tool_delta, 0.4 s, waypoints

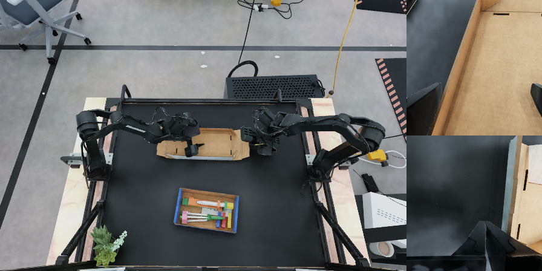R 202 996 424, -49 87 0, -87 -49 1, 0. L -16 987 458, 72 65 25, 20 16 -97, 80. Camera 1025, 0 91 42, 100 0 0

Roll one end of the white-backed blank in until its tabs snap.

R500520512499500500515 L496499501501498500499
